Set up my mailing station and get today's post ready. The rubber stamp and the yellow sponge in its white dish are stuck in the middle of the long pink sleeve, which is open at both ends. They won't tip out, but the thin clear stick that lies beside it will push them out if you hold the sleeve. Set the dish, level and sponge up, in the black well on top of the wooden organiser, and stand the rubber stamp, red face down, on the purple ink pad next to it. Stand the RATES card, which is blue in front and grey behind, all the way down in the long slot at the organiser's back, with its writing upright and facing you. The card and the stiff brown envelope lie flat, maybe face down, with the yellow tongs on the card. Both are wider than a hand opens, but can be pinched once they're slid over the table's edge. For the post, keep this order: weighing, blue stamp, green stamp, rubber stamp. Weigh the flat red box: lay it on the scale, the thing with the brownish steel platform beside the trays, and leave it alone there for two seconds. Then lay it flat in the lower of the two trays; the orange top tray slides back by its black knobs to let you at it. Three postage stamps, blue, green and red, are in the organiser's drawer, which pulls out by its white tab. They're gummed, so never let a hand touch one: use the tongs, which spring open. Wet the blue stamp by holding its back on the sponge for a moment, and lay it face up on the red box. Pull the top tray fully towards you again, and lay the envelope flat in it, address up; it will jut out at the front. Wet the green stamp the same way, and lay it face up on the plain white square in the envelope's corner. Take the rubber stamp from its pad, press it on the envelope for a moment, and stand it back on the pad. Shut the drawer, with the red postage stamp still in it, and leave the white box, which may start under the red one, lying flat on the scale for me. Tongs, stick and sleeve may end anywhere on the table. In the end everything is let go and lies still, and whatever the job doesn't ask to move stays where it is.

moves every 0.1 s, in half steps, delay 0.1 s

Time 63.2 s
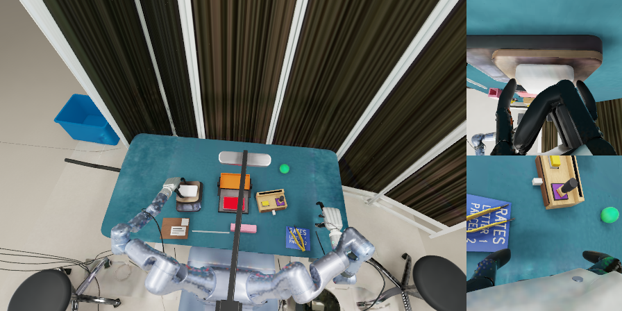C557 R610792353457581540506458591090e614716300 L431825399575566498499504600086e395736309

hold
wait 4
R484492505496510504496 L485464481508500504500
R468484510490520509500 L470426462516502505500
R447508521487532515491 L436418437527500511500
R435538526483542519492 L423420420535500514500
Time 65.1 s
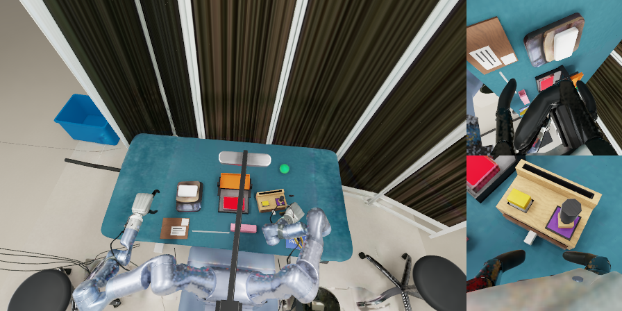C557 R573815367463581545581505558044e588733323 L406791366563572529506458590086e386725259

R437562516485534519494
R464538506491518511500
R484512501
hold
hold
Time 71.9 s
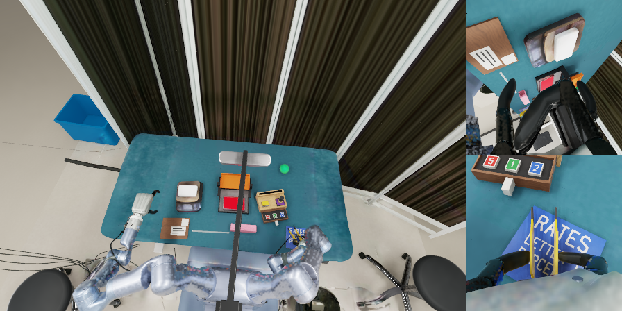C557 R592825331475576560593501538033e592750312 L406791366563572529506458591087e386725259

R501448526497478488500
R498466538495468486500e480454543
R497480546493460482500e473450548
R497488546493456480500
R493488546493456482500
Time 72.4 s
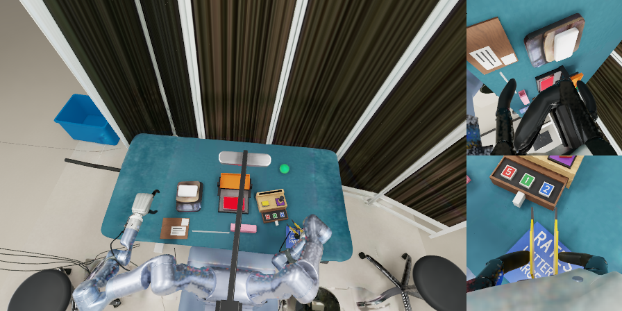C557 R592816339470583547579494561033e590739320 L406791366563572529506458591087e386725259

R493488548493458482500
R493488548493458482500
R493488548493458482500
R493486548493456482500
R493486548493456482500
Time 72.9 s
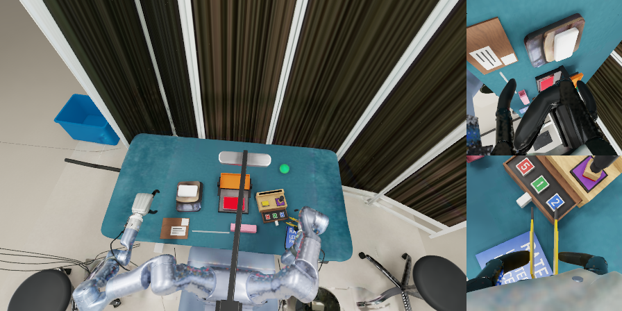C557 R590815350469591527548490587033e585728326 L406791366563572529506458591087e386725259

R493488546493458482500
R493488546491458482500
R493488546491456482500
R493486548493456482500
R491488547491456482500
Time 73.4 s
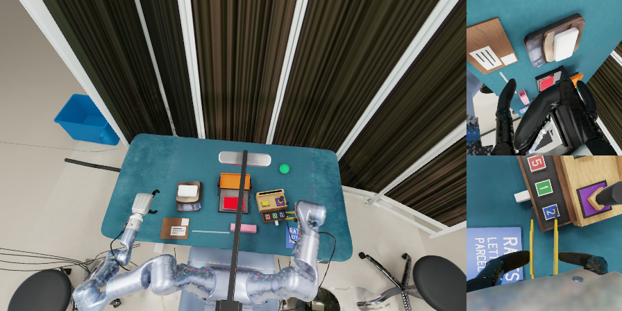C557 R588813361478597508509494599033e579716330 L406791366563572529506458591087e386725259

R492502540493464484500
R494514532495470488500
R495514514496484494500
R496502504
R496498502
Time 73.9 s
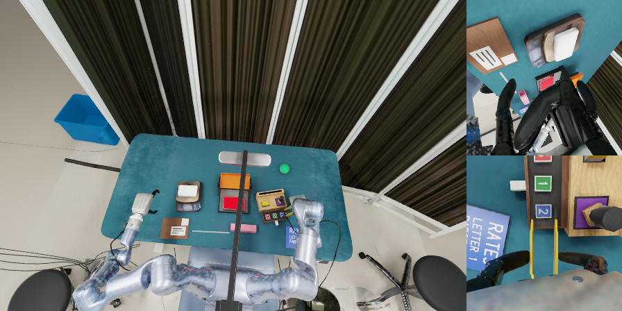C557 R587814368488599498485500599033e575711331 L406791366563572529506458591087e386725259

hold
Re510498497
Re510498497
hold
hold
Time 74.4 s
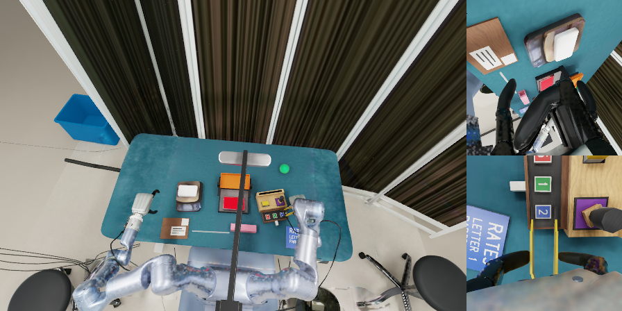C557 R586814368488599498485500599033e576711330 L406791366563572529506458591087e386725259

hold
R500504500
R502510500500498500500
R500512500
R498512498
R500512498
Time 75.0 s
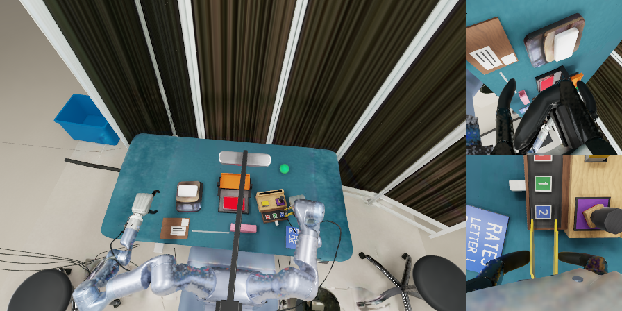C557 R586816368487599498484500599033e577712330 L406791366563572529506458591087e386725259

R500512502
R500508502502500498484
R500506500500500498484
R500504498500500500491
R500504498500500500491
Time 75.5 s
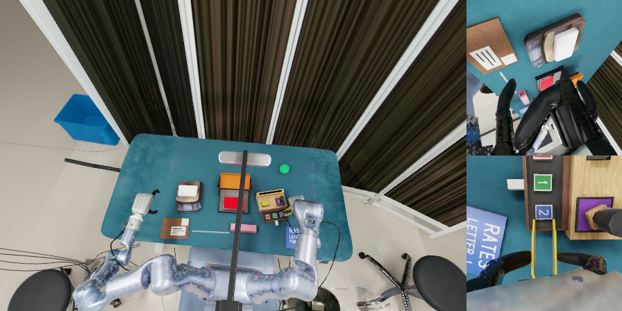C557 R586818368488599498484500599029e577714330 L406791366563572529506458591087e386725259

R500504498500500500491
hold
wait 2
R498462498
R498422498
R493406514
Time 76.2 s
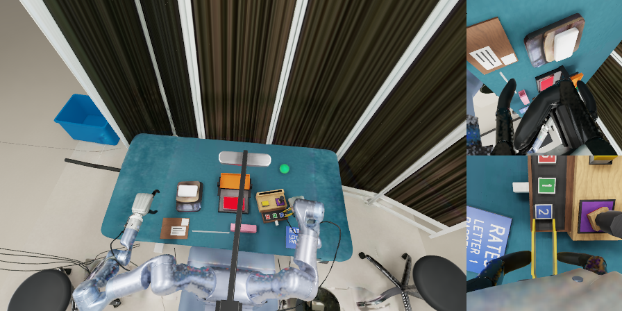C557 R586813367488599497484501599029e576711330 L406791366563572529506458591087e386725259

R481414519
R448440535500496500490
R425462550
R405486557502494502490
R401502560e438496503
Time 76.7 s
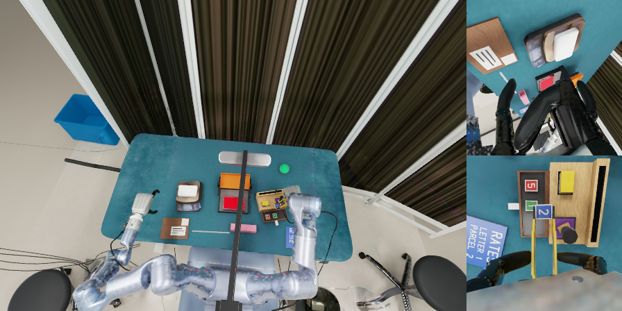C557 R574798375488599498482500598029e566694328 L406791366563572529506458591087e386725259

R434536536
R469562516
R498546500
R500512502
R502494506
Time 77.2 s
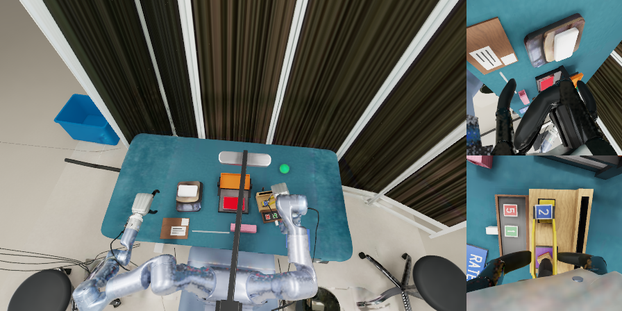C557 R563807381488599497480500598029e558700331 L406791366563572529506458591087e386725259

R502496504
R502498502
R502498504
R500498502
R500498502
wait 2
R500504500
R500508500
R498510498
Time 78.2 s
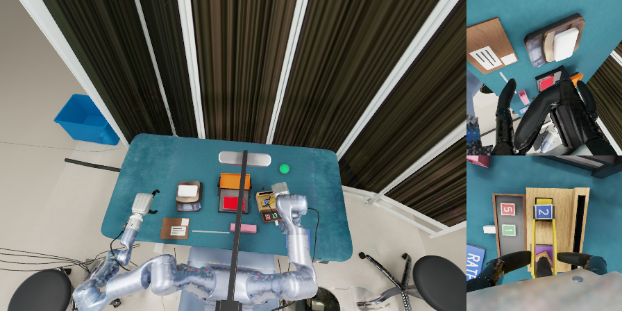C557 R563807382488599498480499598029e558701331 L406791366563572529506458591087e386725259

R498508500
R498504500
hold
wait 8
R500464498
R498426498
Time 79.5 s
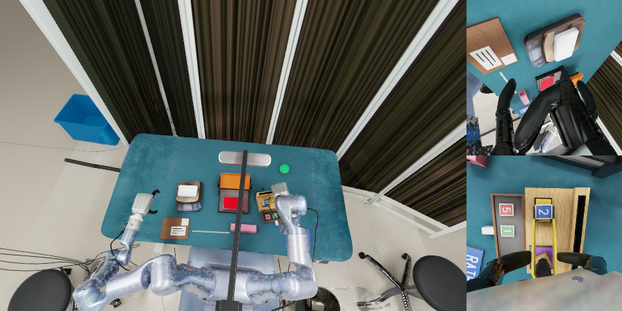C557 R563807381488599497480500598029e557701331 L406791366563572529506458591087e386725259

R479424513
R457448512
R418490509
R391516514502498500490
R374536511
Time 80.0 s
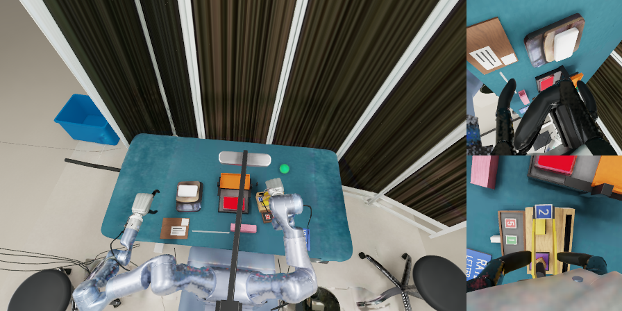C557 R547798383488599498480500598029e546692326 L406791366563572529506458591087e386725259

R375538513
R378540511e423542484
R380542509500498502490e435544482
R422554506
R460566504
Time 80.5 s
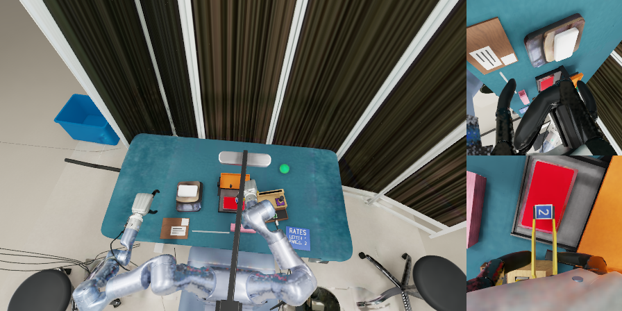C557 R520809385488599498478500598029e528701323 L406791366563572529506458591088e386725259

R492542502
R498512502
R500494506
R500494506
R500494506
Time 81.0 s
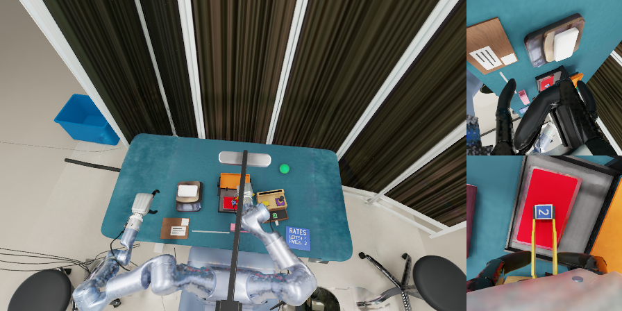C557 R517816385488599497478500598029e525709323 L406791366563572529506458591088e386725259

R500494506
R500496504
R500496504
R500498504
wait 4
R500504500
R500510498
R502514498
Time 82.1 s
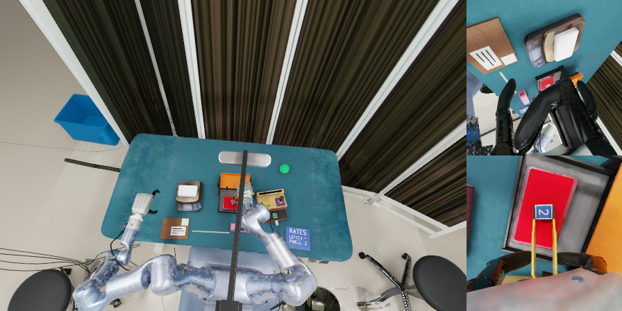C557 R517816385488599498478499598029e525709323 L406791366563572529506458591088e386725259

R502514498
R500508498500500500514
R500504498500498500514
R500502498500498500507
hold
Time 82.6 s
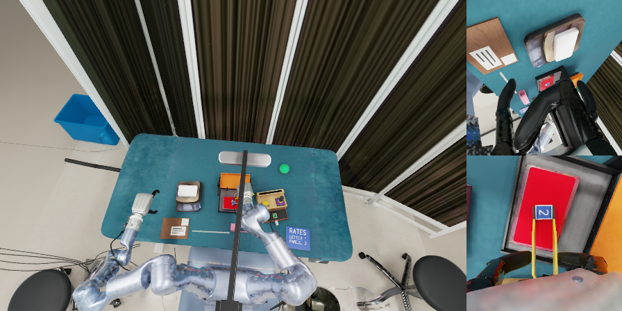C557 R517817385487599498478499598030e525711324 L406791366563572529506458591088e386725259

hold
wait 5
R500500500500500500505
R500500500500500500505
hold
hold
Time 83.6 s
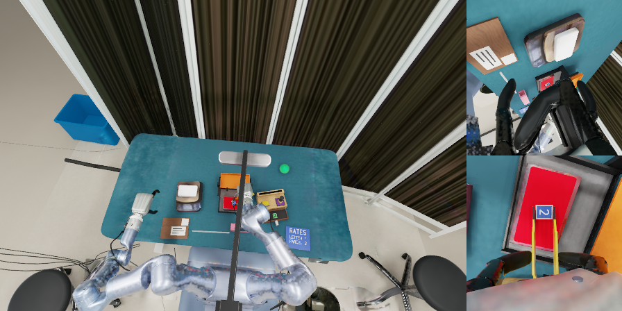C557 R518818385487599498478499598032e525711324 L406791366563572529506458591088e387726259

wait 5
R500492500500500500505 L525486513496500500500
R500482500500500500505 L549470525492500498500
R498468502 L578484540488500497490
R496476502 L560504527490500497490
R496472502 L590512531487500485500
R500452498500500500493 L601520550484498497492
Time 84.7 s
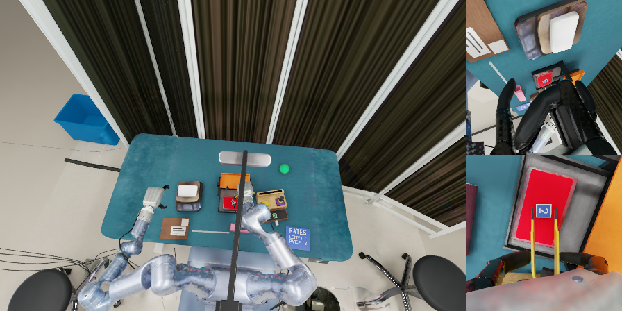C557 R518813385488599498478500598034e526706323 L419789373562575524507464593085e388732263

R498428502502500500493 L642528560475498489492e479470699
R530438496 L642540560472498496489e506478718
R563454488500502500500 L635538558472498498492e541492702
R603476480 L629526557478500497490
R615486478502502498500 L623524557480500497493
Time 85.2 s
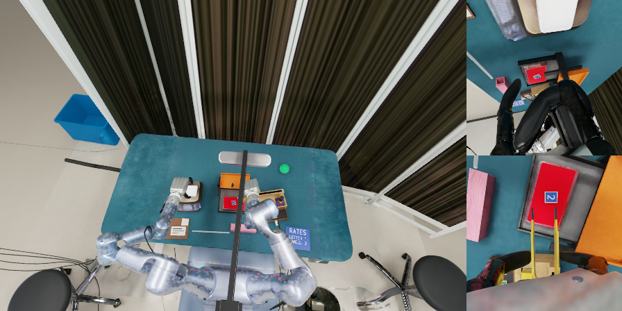C557 R527801383488599498478500598034e532694323 L449796388563577511506481598064e391729302

R627494473 L623526555480500499490
R623492475502502498500e604496524 L625524557480500499492
R625492477e609498518 L613530548484500497492
R623492475502504498500 L598534541486500497495
R625492475 L555524521492500498500e558498533
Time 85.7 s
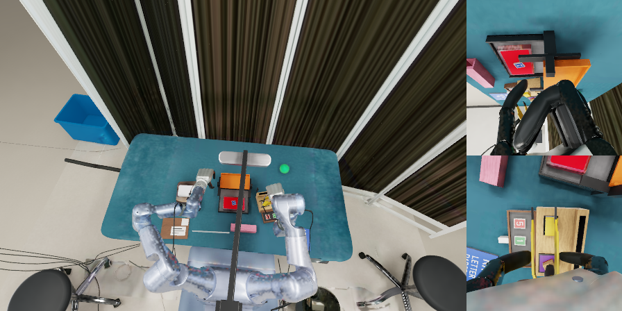C557 R558799376490599499480499598034e555693328 L478803402564577499505498600045e414731330

R623492475 L522506505
R623496475500502496500 L496502500
R617500475 L494498502
R573526484e568530490 L496498502
R538552492e544554504
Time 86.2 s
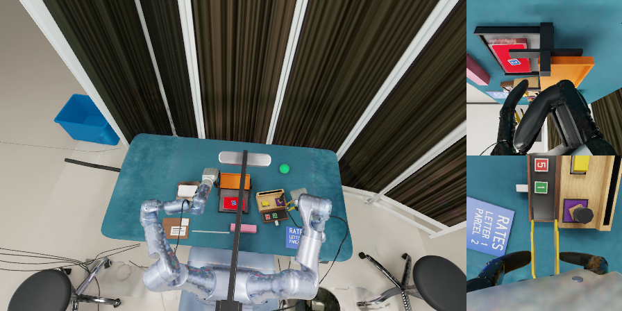C557 R588799369492600499482500598034e576694326 L483805403565576497505500600043e420731333

R504538498
R500512498
R498498504
hold
hold
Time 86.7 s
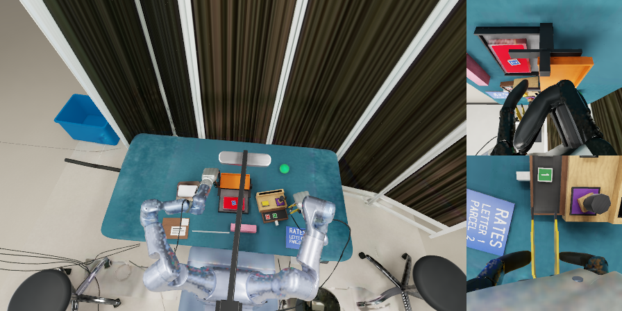C557 R591805369492600499482500598034e581700327 L483805404564576497505500600043e420731333

L500518500
L500536500
L502538496
L504526496
L504512498498500500461
L504506498498500500461
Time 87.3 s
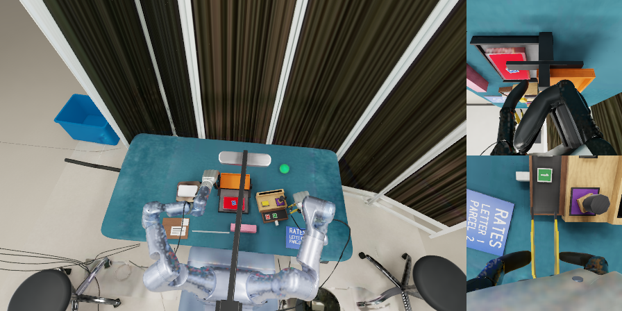C557 R590805369492600499482500598034e581701327 L482811404564577497504500600029e421735333

L504502500500502500491
L504502498500502500491
L504502498500502500491
L502502468
L500502436
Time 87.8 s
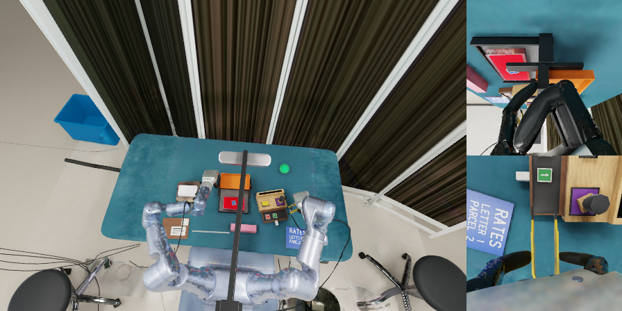C557 R590805369492600499482500598034e581701327 L482811403564577497504500600015e421735332

L500502422
L500502422
L500502424
L500502424
L500502428
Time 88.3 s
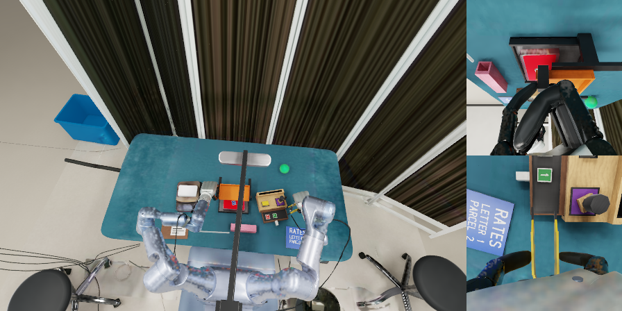C557 R590805369492600499482500598034e581701327 L481811382564577497505500600015e415739328

L500502434
L499502452
L500502468
L501502484e502500502
L502502492e504496506
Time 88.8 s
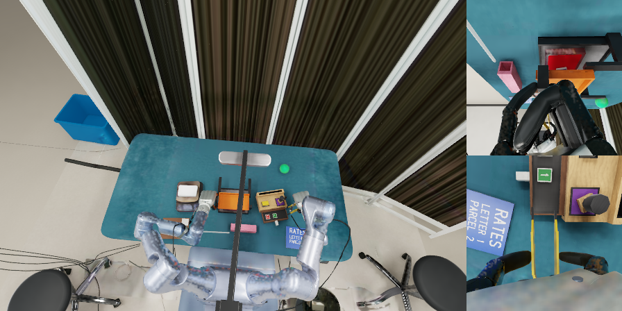C557 R590805369492600499482500598034e581701327 L481811372564577497505499600015e414743325

L502502496498500500531
L502502496498500500531
L502502496498500500517
L502498500500500500505
hold
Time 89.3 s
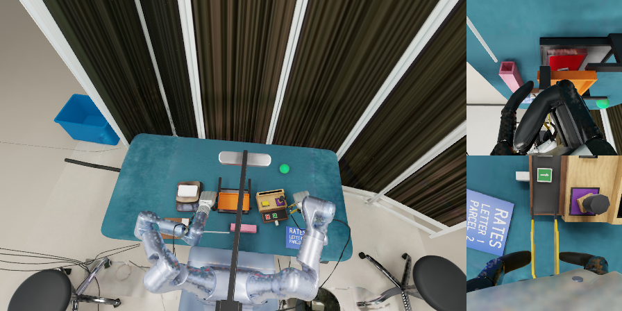C557 R590805369492600499482500598033e581701327 L481811372564577497505500600033e414742326

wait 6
L492472496500498500505
L484442495500496498505
L439470489498482498510
L400516476494470498510
L378544465490464499514
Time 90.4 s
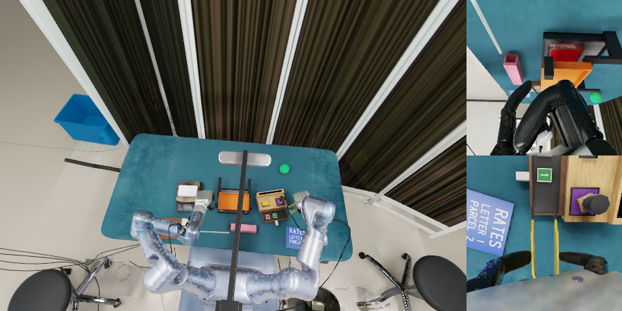C557 R590805369492600499482500598033e581701327 L474805369566575501496502600038e410739323

L378544465490464497511
L376546465490464497513
L378546463490464497511
L376546463490464499514
L376546463490464499511
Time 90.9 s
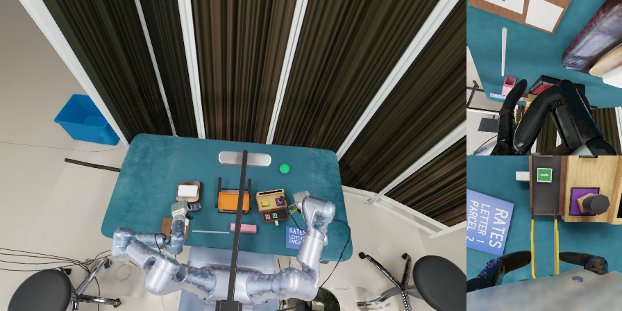C557 R590805369492600499482500598033e581701327 L444817360566573516464512593055e396740307

L414556475494476498508
L449568483496488500506
L485542491498496500505e504512496
L496514494e502500506
hold
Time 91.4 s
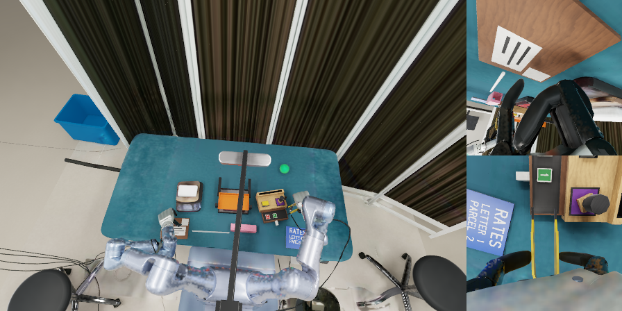C557 R590805369492600499482500598033e581701327 L428829355564573524450516585063e392741298

hold
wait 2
L498506500
L498512500
L500512500
L500512500
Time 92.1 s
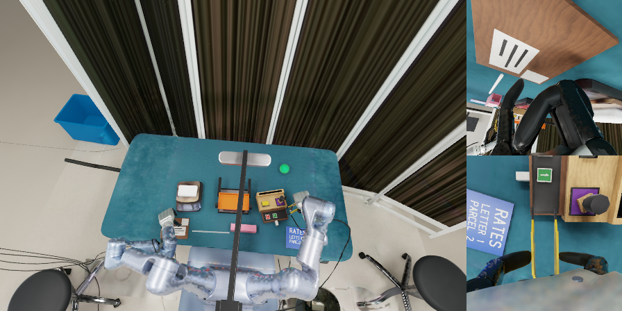C557 R590805369492600499482500598033e581701327 L428830356563574524450515585063e392741298

L500512498
L502512496
L502508498
L502508498
L502508500
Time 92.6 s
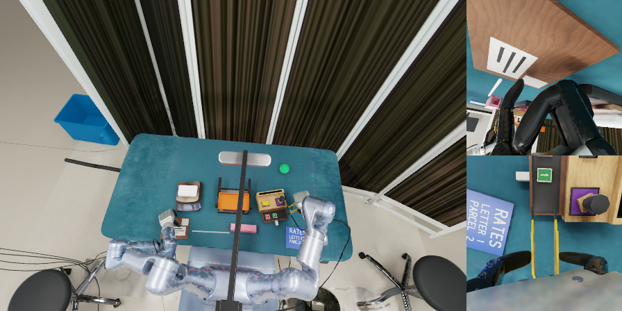C557 R590805369492600499482500598033e581701327 L427832356563574524450515586063e393743298

L502508498
L502506498
L502506498
L502508498
L500500500
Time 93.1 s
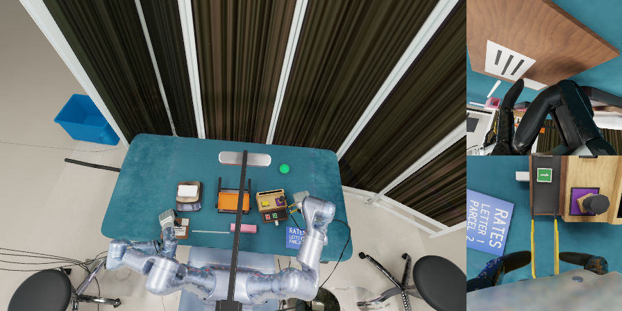C557 R590805369492600499482500598033e581701327 L427833356563574524450515586063e393743298

hold
L500500498
hold
L501500488
L503500480
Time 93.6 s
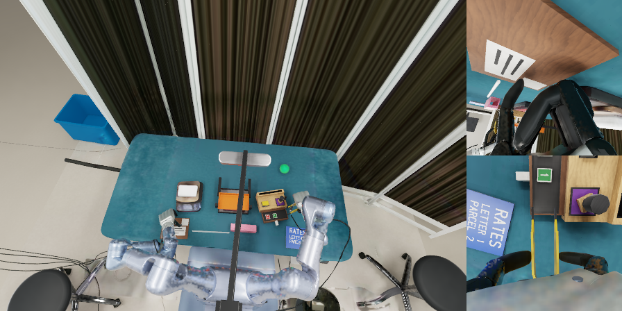C557 R590805369492600499482500598033e581701327 L428833356563574524451515586063e393743298

L502500468
L504500462
L502502456
L501502454
L501502452
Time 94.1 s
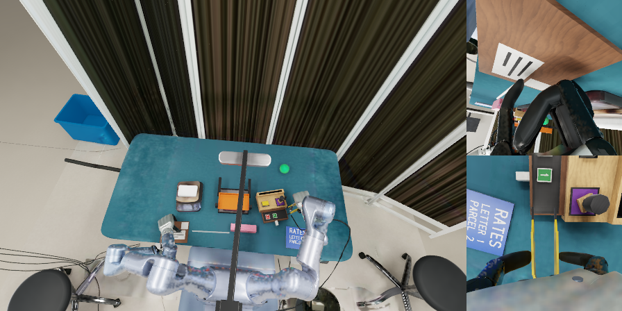C557 R590805369492600499482500598033e581701327 L428833347563574524451515586063e392744293

L501502452
L500502462
L502502472
L503500486
L502500494
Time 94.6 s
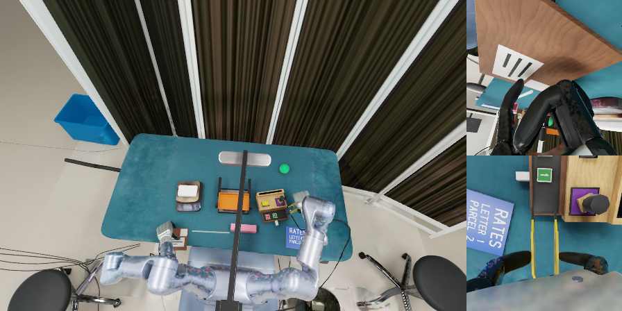C557 R590805369492600499482500598033e581701327 L428833339563574524451515586063e391745286

hold
hold
L502474502
L502448506
L490452507497490490500
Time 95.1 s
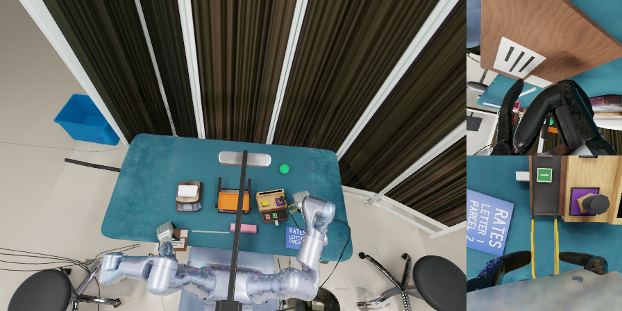C557 R590805369492600499482500598033e581701327 L429830338564574523451516586063e390743286

L484468497493482480500
L481486481486474469496
L484494473484468459500
L486488463482466457500
L492480460484466457500
